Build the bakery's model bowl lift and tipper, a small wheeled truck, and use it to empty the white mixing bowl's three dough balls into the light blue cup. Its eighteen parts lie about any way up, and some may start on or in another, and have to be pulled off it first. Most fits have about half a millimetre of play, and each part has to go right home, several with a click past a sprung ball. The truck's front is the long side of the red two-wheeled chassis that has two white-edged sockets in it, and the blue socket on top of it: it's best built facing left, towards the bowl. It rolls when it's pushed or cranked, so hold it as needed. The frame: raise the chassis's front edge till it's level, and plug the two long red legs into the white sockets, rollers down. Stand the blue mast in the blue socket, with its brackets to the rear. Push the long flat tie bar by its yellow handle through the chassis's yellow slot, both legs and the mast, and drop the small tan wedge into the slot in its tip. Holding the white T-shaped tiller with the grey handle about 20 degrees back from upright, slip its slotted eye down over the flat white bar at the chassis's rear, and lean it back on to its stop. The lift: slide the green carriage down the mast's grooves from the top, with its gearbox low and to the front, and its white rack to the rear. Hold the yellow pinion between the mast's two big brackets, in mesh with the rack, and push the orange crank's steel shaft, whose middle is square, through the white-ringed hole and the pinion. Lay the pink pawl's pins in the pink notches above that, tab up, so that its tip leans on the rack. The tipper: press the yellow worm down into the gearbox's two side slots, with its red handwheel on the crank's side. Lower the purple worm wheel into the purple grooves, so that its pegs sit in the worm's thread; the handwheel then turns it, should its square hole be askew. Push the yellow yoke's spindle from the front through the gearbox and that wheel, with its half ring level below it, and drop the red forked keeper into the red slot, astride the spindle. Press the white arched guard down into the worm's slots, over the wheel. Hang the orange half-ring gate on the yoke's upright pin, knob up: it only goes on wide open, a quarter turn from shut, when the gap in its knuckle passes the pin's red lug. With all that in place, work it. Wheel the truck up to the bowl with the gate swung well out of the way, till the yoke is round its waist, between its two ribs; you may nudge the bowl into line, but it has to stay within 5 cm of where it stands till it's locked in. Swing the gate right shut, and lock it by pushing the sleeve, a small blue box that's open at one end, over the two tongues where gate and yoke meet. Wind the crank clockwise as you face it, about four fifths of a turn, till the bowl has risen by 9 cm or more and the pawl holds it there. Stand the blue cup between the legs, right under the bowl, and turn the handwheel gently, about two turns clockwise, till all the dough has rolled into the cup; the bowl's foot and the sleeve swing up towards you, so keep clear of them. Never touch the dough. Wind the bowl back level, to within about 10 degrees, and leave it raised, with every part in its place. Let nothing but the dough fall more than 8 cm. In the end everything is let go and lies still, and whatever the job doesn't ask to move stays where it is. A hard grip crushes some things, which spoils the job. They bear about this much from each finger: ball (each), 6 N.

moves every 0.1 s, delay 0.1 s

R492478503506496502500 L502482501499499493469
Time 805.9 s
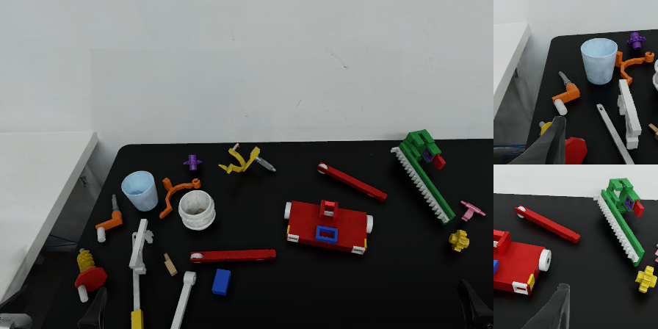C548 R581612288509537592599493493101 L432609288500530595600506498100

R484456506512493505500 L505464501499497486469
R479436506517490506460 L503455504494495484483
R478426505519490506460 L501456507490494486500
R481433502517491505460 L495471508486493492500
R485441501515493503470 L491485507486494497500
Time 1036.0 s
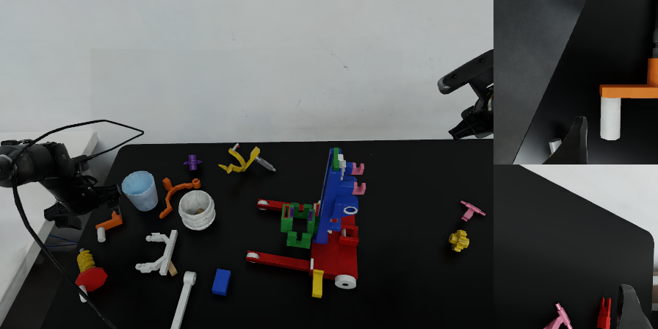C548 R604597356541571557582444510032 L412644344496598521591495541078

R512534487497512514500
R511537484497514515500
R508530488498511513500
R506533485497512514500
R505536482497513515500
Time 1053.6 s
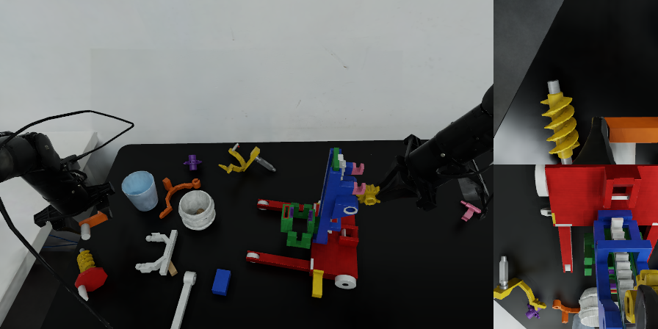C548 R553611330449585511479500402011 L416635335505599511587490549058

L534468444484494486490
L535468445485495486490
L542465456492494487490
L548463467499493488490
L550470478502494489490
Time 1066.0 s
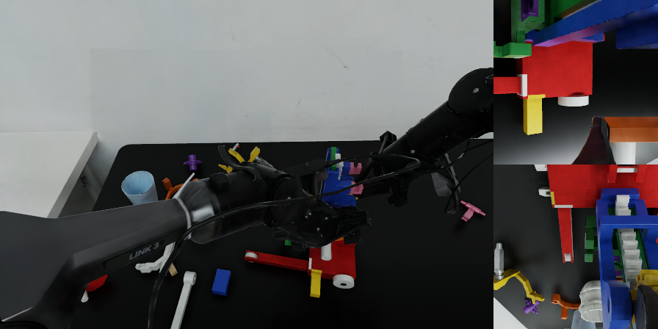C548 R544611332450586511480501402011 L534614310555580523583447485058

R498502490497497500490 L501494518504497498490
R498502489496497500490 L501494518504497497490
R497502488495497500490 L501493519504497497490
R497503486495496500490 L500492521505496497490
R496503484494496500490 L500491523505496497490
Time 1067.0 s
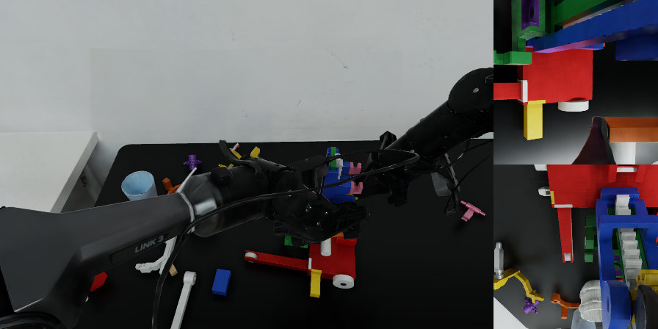C548 R544611332450586511480501402011 L534614312555581523584447485058

R494504475491493501490 L500487535508493494490
R493504475491493501490 L499487535508493494490
R493504476491493501490 L499487533508493494490
R493504476491493501490 L499487533508493494490
R493504476491493501490 L499487533508493494490
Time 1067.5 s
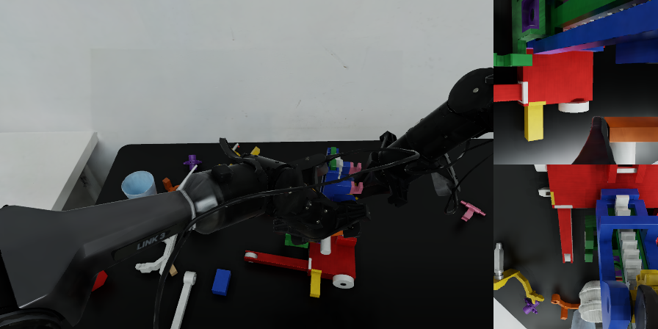C548 R544611332450586511480501402011 L534614312555581522584447485058

R494504478492494501490 L500488530507493495490
R495503481493495500490 L500490527507494495490
R495503482493495500490 L501490526506494495490
R496503485494496500490 L501492523505496496490
R497502488495497500490 L501493521504497497490
R497502489496497500490 L501493520503498497490
R498501491497498500490 L501494518503498497490
R499501494498499500490 L501495516503499498490
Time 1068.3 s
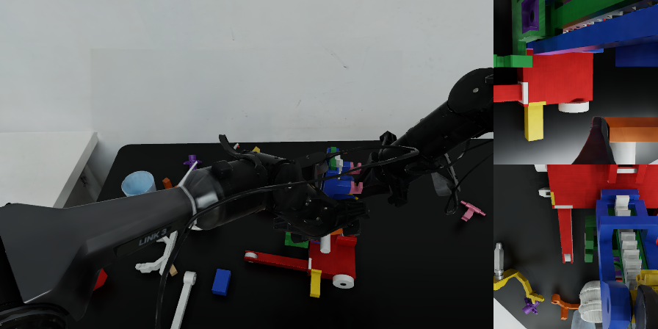C548 R544611332450586511480501402011 L534614313555581521584447485058

R500501497499500500490 L501496512502500498490
R501500500 L501497509501500499490
R501500500500501500490 L501497508
L501497507
L501497506
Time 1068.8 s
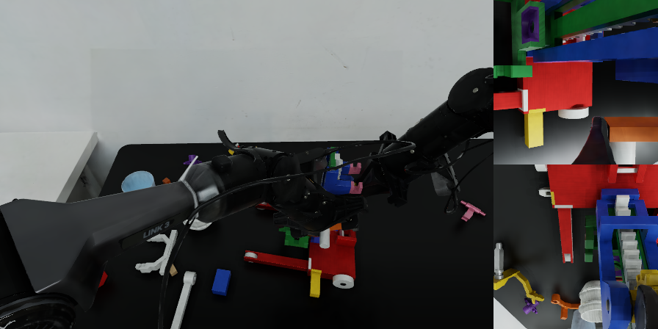C548 R544611332450586511480501402011 L534614315555581521583447485058

L501497506
L501497505
L501497506
L501497505
L501498505
L501498505
L501498504
L500498504
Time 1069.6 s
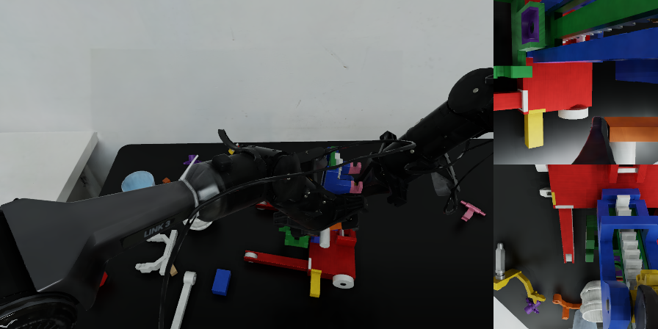C548 R544611332450586512479501402011 L534614315555581520583447485058

L500498504
L500498503
L500498503
L500498503
L500498503
L500498503
L500499503
L500499502
L501499502
L500499502
R500500500500500500514 L500500500500500500519
R500500501500500500506 L500502497499500500519
L500502497499500500516
R501502502 L498509486495502503500
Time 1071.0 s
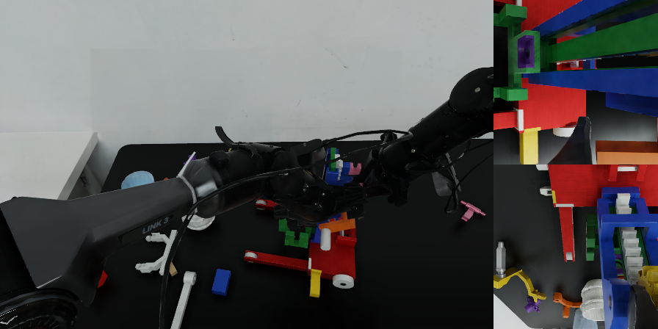C548 R544611332450586512479501402018 L535611320558577526582444484075

R501502502 L492504477493503505500
R501502502 L487497473492504505500
R500502502 L483491471492504505500
R500502502 L479492469491504506500
R500502502 L477492471493502501500
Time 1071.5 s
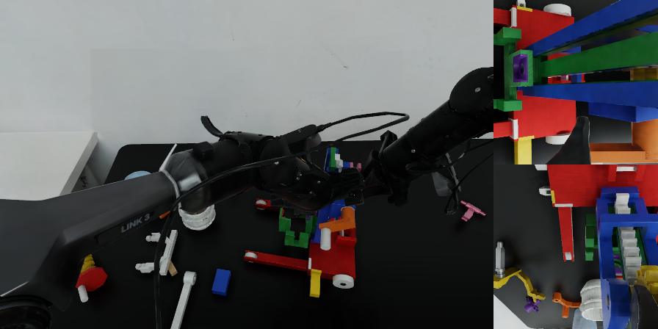C548 R544611332450586512479501402017 L533604321560574530580442483075

R500502502 L476491473495500495500
R501501502 L471496482497496494500
R501501502 L467498492498494494500
R500501502 L467503496498493496500
L465508497498493498500
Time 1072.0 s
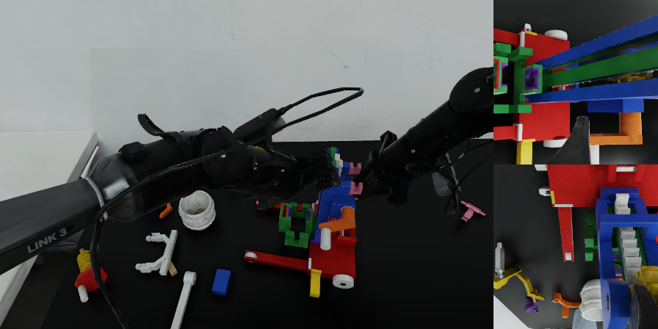C548 R544611332450586511479501402017 L521594323565565540574435486075

L464512496497492499500
L463514496497492500500
L477516490495496501500
L478518489495496501500
L474520490494495501500
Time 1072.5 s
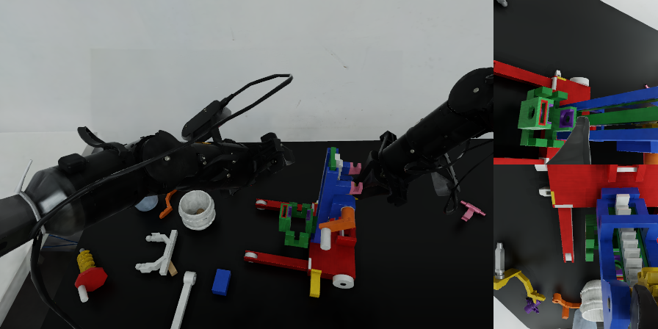C548 R544611332450586511479501402017 L506591331560558556573432492075

L467522492495493501500
L478521489494496501500
R504494499 L479522488494496502500
R507488498 L475524488493495502500
R509484498 L468526489494493502500
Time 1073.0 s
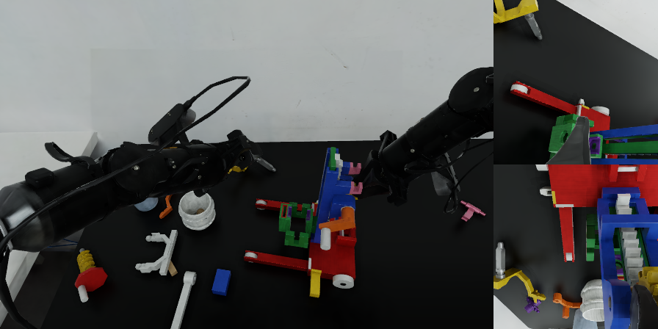C548 R544610333450586512479501402017 L492592335551555567574432499075

R508487496 L479524487493496502500
R509485496 L480526485493496502500
R510484495 L477528485493494502500
R512481494 L470532485493492502500
R510486495 L481528485492495501500
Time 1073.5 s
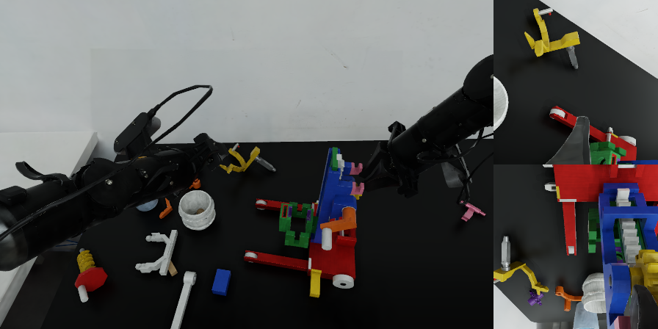C548 R546605333449585512479501402017 L478595338538553576575434508075

R518495500503499495500 L482529484492496502500
R527503505507497492500 L479531482491495502500
R535507509510495489500 L472535482491492502500
R527505506508496491500 L483531482491495501500
R527508506507496491527 L483533481491495502500
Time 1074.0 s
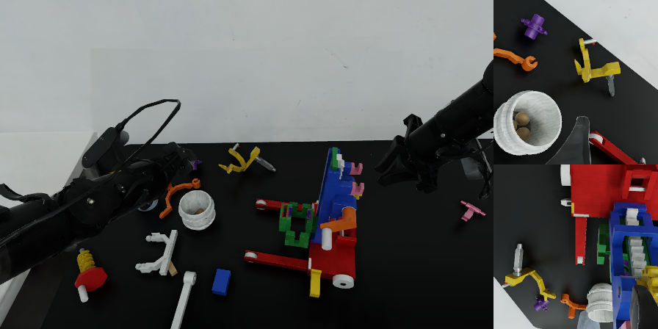C548 R554604334455588515482508402017 L464600339524553581575436519075

R528510506508495490527 L480535479491494503500
R534513508509494488515 L473539478490492504500
R526510505507495491500 L484534479490495502500
R525510505507494491500 L486534478490495502500
R527512505507493490500 L484537476490494502500
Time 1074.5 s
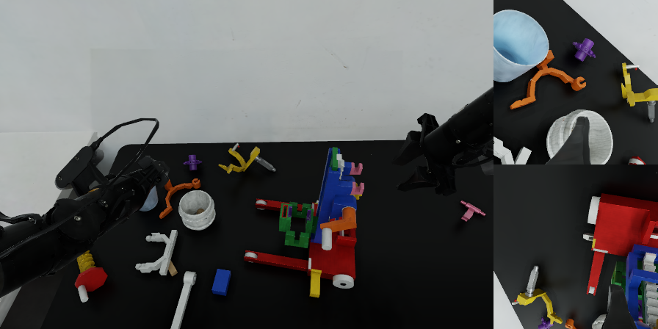C548 R563608338463591522490519402043 L451606338509554584575441530075

R532514507508492487500 L478541474489493503500
R525511504505495490500 L489535477490497501500
R524512504505494490500 L491537476489497501500
R526514504505493489500 L489542473489496502500
R531516505505492487500 L483547470488494503500
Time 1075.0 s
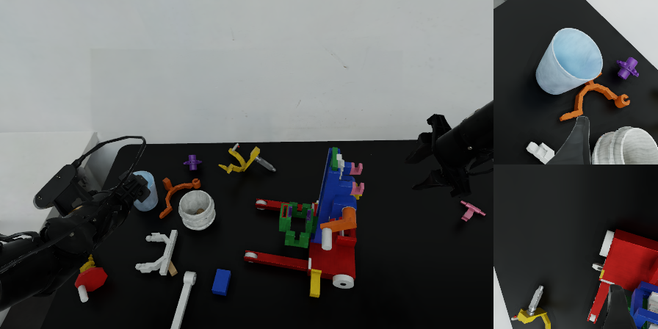C548 R572611340472592527500529404043 L439612335494555583575447540075

R524514502503494490500 L491542474488496501500
R523513502503493490500 L493542473487497501500
R525514502504492489500 L492545470487497503500
R529516503505491487500 L487551465485495505500
R522513501503493490500 L494543470487497502500
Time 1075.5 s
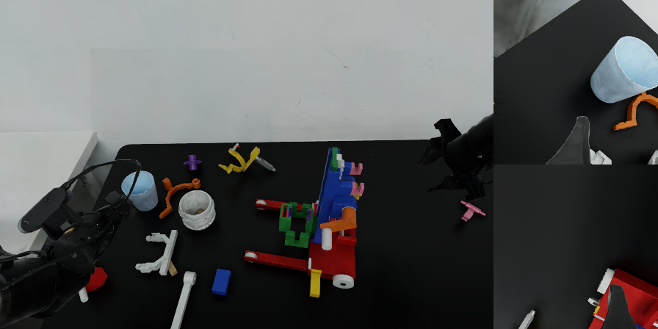C548 R580615342482593531513534407043 L429620329479557579574456551075

R523512500503492490500 L495542468487498503500
R523512500503492490500 L496543466486498503500
R524513500503491489500 L496545465485498504500
R521511500502493490500 L500541468486499503500
R518510500502493491500 L502537470487500502500
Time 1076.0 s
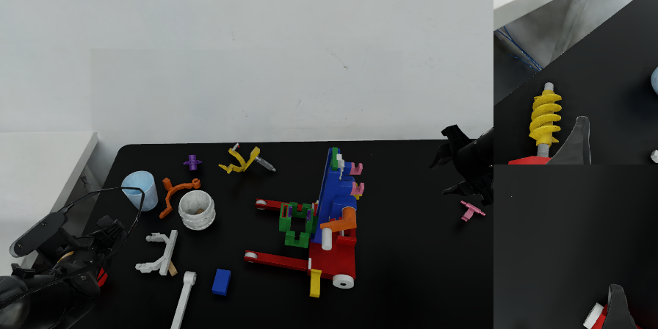C548 R588619343490593535526536410043 L421630323465559573574470559075

R517509499501494492500 L504534471488501502500
R515509499501494492500 L505532472488501501500
R513508498501495493500 L506530473489501500500
R512507498501495494500 L506529474489501499500
R511507498500495495500 L506528475489501499500
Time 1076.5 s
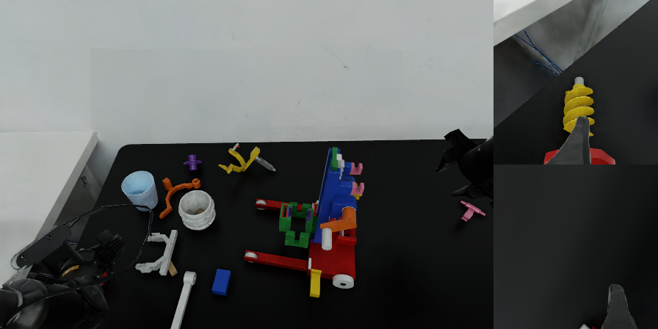C548 R593622344495593536535536413043 L418634318459558570576479562075

R511506498500496495500 L506528475489501499500
R510506498500496495500 L506527475489502499500
R509506498500496495500 L506526476489501498500
R507505498500497496500 L507524478489501497500
R506505497500498497500 L508522480490501496500
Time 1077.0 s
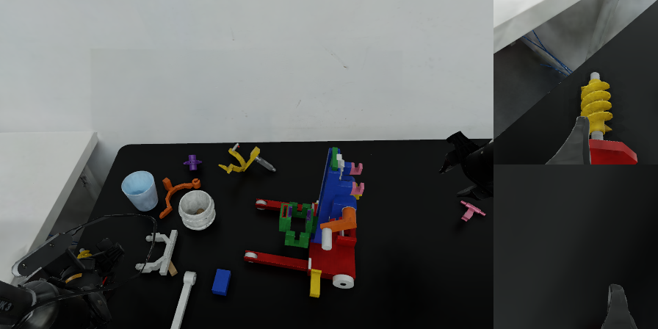C548 R595623344498593537540535415043 L417637316456557569576484563075

R505504497 L509521480490501496500
R504503497 L509521480490502496500
R504503497 L509521480490502495500
R504503497 L507519483491501495500
R503502498 L507514489494501496500
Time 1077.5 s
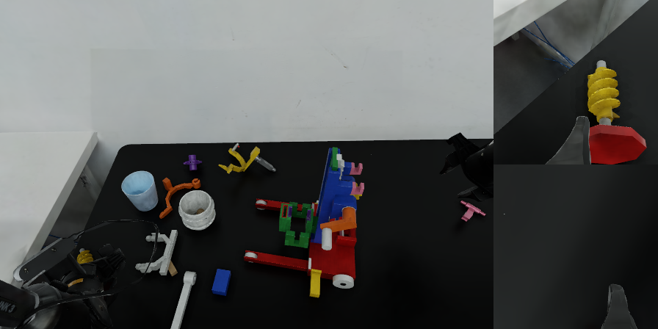C548 R596623344498593537541535416043 L418639313456560567576486563075

R502501499 L505508494496501498500
L502504497
hold
hold
hold
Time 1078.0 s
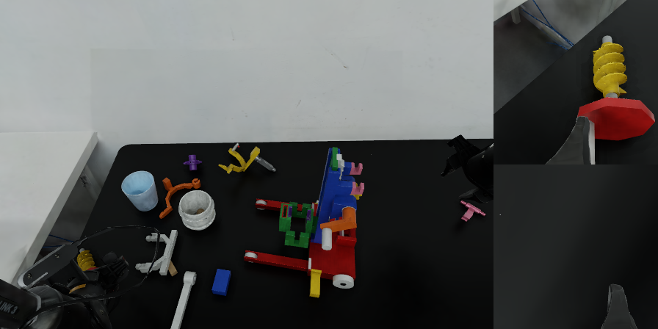C548 R596624343499593537542534416043 L419642311458564564577487563075

hold
R510504501501495495500 L497507492498502507500
R520509501502490489500 L495513484495504514500
R527512502503486485500 L495509489497504512500
R529514501503484483500 L496501496500502507500
R527514501502483483500 L497496501502500503500
R526513501502482483500 L498496502
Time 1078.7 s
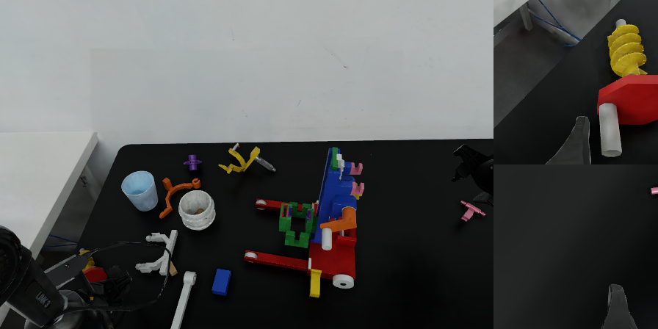C548 R605628343508591540559528425043 L419647307455564562580499560075

R524512501502482483500 L498496502
R523511501502482483500 L498496502
R520511501501482484500 L498497501
R519510501501482484500 L499498501
R517510500501482484500
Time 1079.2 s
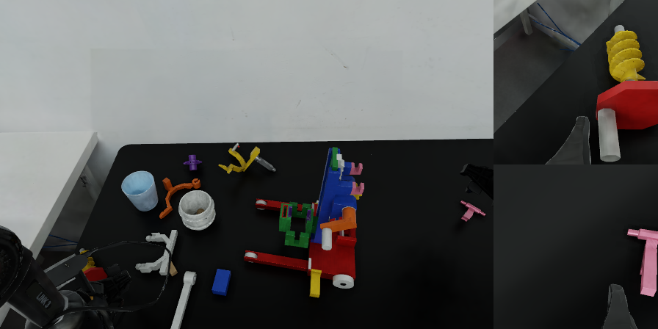C548 R614633342518587546581513443043 L418646308454562563580499560075

R516509499501482484500
R514509499500482485500
R513509499500481485500
R511509499500481485500
R510508499501481486500
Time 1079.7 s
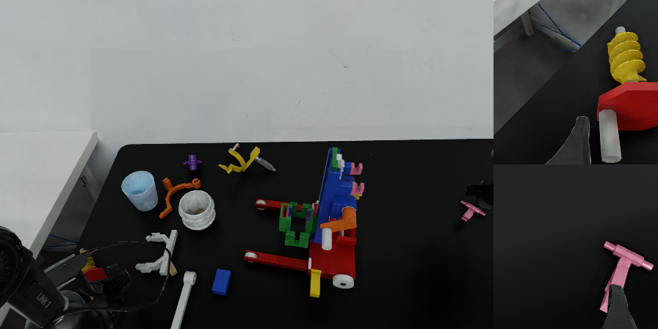C548 R620637341524583551594494466043 L418646308454562563580499560075

R508508499501480487500
R506508499501481487500
R503507499501481487500
R502507498501482487500
R501506497502482487500
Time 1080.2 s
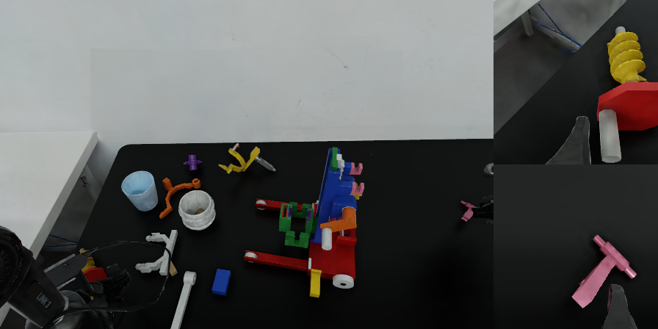C548 R624641339525578558596474493043 L418646308454562563580499560075

R500506497502481487500
R498506497502480486500
R496506497502480486500
R495505497502481486500
R494504496502481487500
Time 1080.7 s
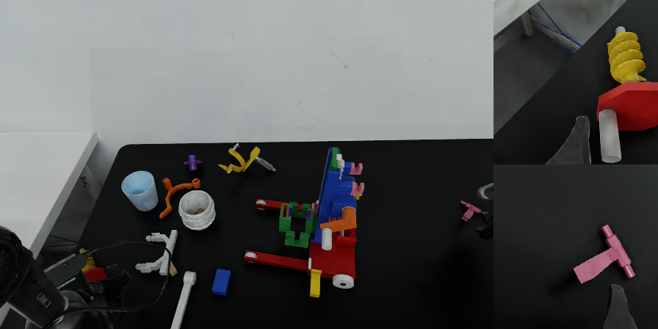C548 R624644337522572566588456518043 L418646308454562563580499560075

R492503496503481487500
R490503496504480487500
R489502495504481488500
R490501495504483489500
R491501496504487492500
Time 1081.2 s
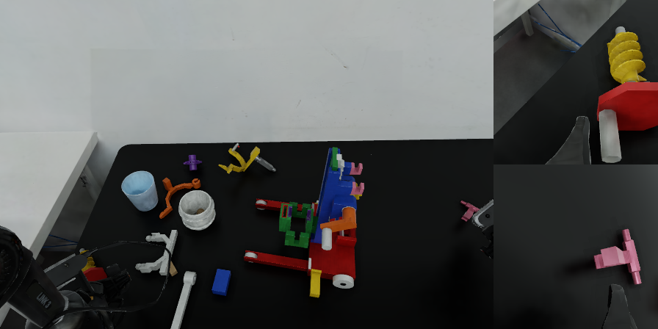C548 R621645335515566574570440539043 L418646308454562563580499560075

R492500497504489493500
R491500497503490493500
R491499496503490493500
R492500497503491495500
R495500498502495497500
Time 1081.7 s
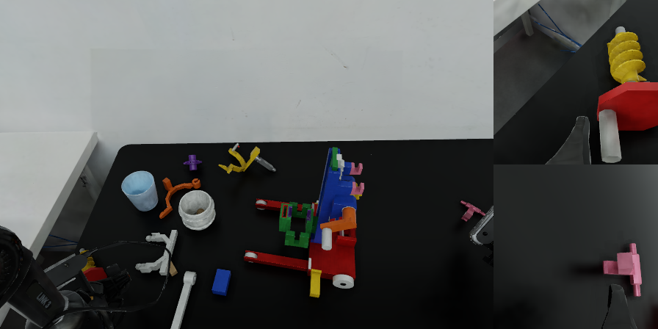C548 R618645333510561579556431546043 L418646308454562563580499560075

R498501499
hold
hold
hold
hold
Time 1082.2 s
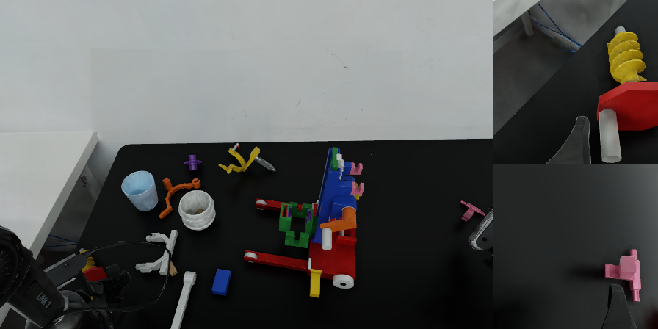C548 R617645333508560580552429548043 L418646308454562563580499560075

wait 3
R501506509
R502511516
R503512521
R503508521
R502506518502499499500
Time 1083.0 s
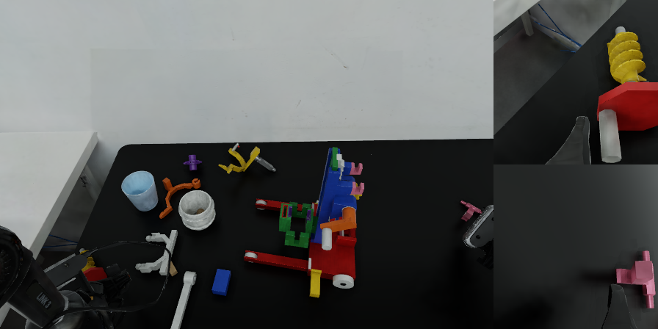C548 R618649336508561579555431547043 L418646308454562563580499560075

R502505516
R501504514
R501502514
R501501513
R501499511
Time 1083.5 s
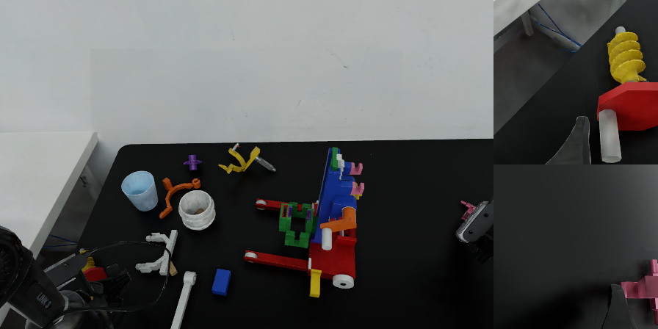C548 R618653340507560579555431547043 L418646308454562563580499560075

R501500510
R501501511
R500501509
R500499507
R500498505
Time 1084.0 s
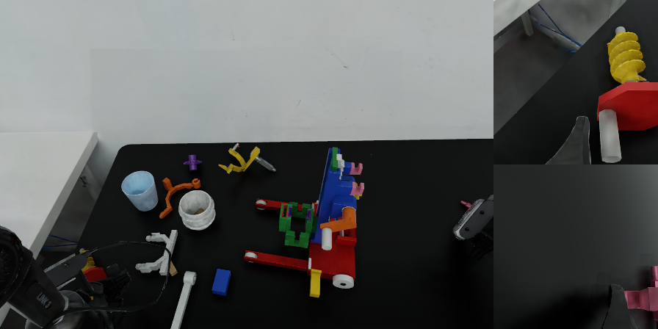C548 R618654342507560580555431547043 L418646308454562563580499560075

R501497505
R501497505
R500497505
R500498504
R500499502
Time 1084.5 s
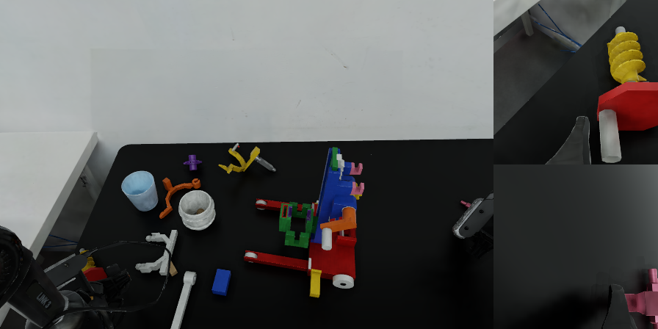C548 R618654343507559580554430547043 L418646308454562563580499560075

hold
hold
hold
R500500500499501500460
R500500500499501500460
R500500500500500500471
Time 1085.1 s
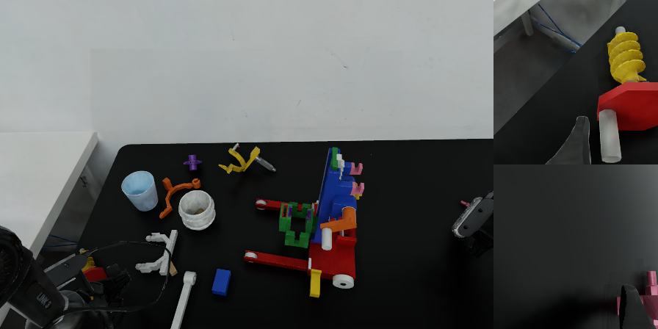C548 R618654344508560580554430547020 L418646308454562563580499560075

R501499500500500500490
R500501499500500500490
R499501499500500500490
R499492499
R499483499
R499476499
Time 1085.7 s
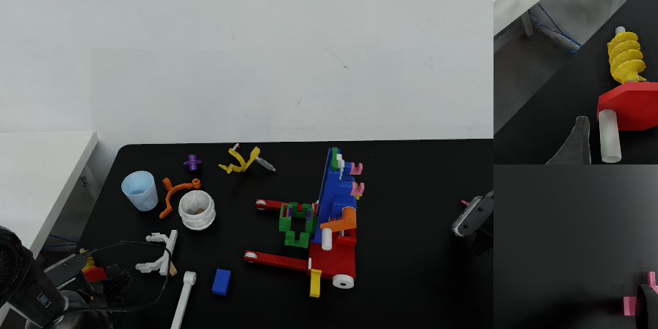C548 R619653344509560580554430547011 L418646308454562563580499560075

R498472500
R498480499
R497489499
R497496498
R498498498
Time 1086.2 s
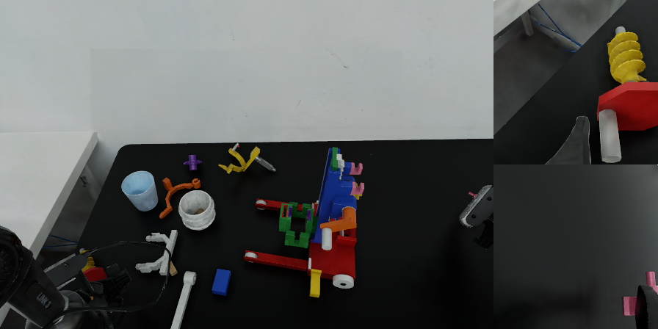C548 R619645344509560580554430546011 L418646308454562563580499560075

R498497499
R498497499
R498497500
R499498500
hold
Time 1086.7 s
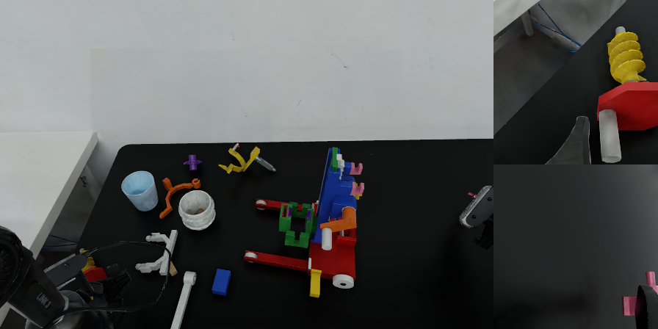C548 R619645344509560580554430547011 L418646308454562563580499560075

hold
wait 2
R487488515497505506490
R474477530494509511490
R464465538494513515490
R463457539496517516490
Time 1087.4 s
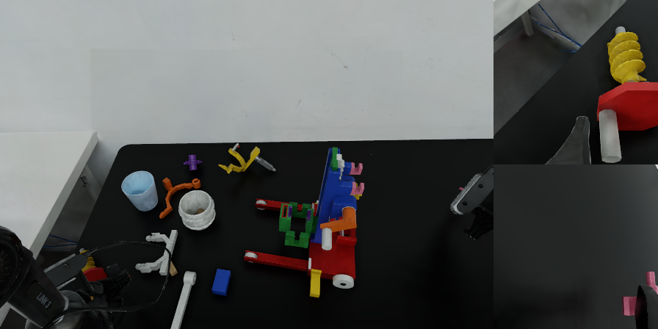C548 R612641349507564577560436548011 L418646308454562563580499560075

R461455531496519516490
R459454525497519516490
R457453517498519517490
R455452512498518516490
R453452505498517517490
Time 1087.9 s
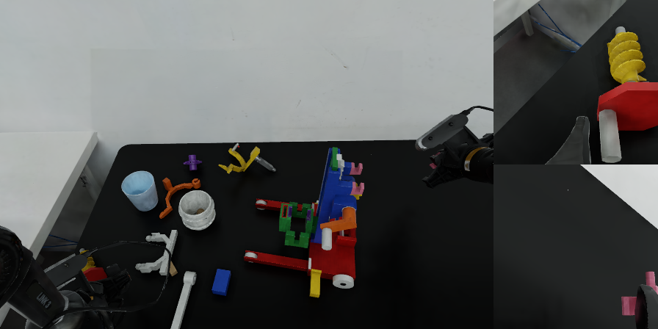C548 R594623360511569572582452533011 L418646308454562563580499560075

R451452500498516519490
R450454493498515519490
R450454488498515519490
R450456482497516519490
R450456477497516520490
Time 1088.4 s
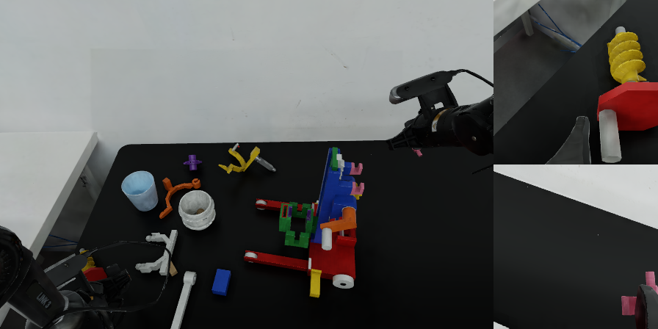C548 R572604359509573568595474515011 L418646308454562563580499560075

R451459471496515520490
R453461467496514520490
R460467466496513518490
R467473468495511516490
R471477469495510514490
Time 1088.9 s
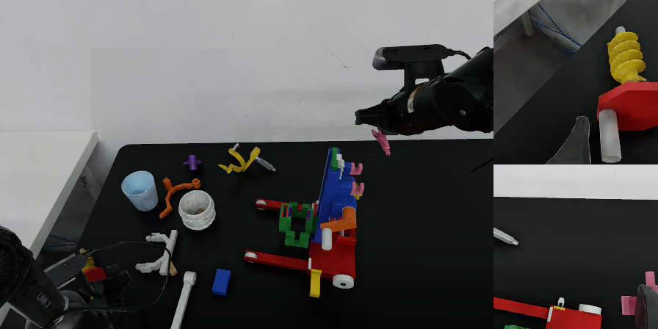C548 R552588347503577564600500496011 L418646308454562563580499560075

R480484479496507510490
R482488478497507509490
R483490477497506509490
R483490476496506509490
R485492479496505508490
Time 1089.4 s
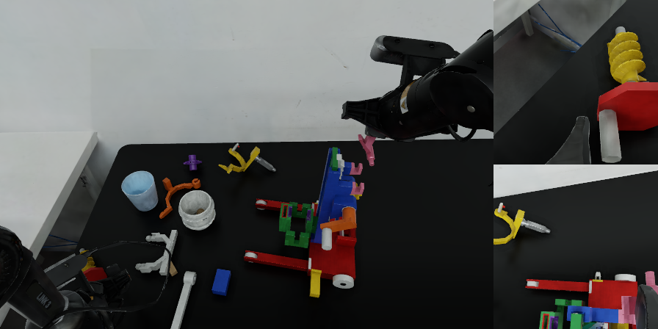C548 R544582337498580560598513486011 L418646308454562563580499560075

R488493482497505507490
R492499489498503504490
R496503495
R498507499
R499506500
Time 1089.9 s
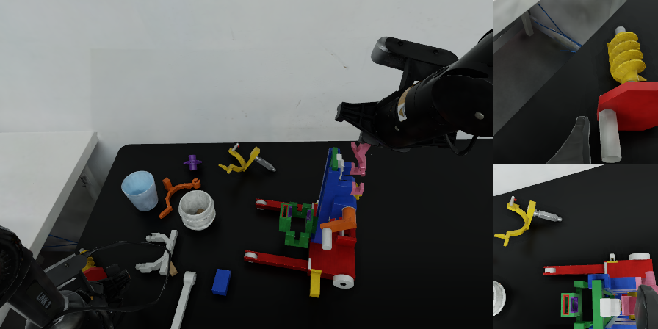C548 R540581332495582557596520480011 L418646308454562563580499560075

R498505501
R498506502
R498507502
R499506502
R499503503
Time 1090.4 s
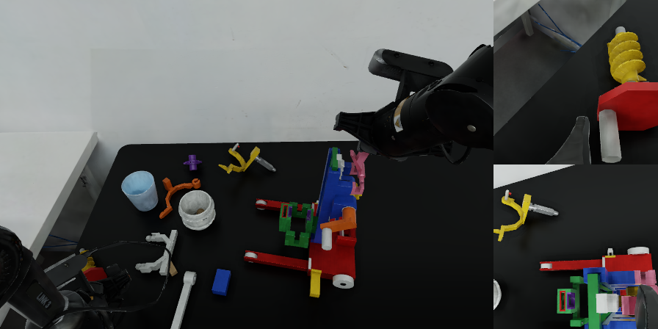C548 R540585331495583556596519479011 L418646308454562563580499560075

R499500503
R499498503
R499498503
R499498502
R499499502
